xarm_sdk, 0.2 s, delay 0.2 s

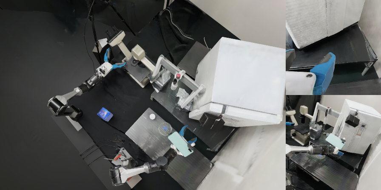R 435 -124 96, 89 -13 -44, -14 -99 0, 79. Camera 198 68 1409, 15 15 -98, 71 -71 0
arm.set_servo_cartesian([434.6, -124.4, 96.2, -179.9, -63.7, -8.4])
arm.set_gripper_position(466)

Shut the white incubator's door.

finish()
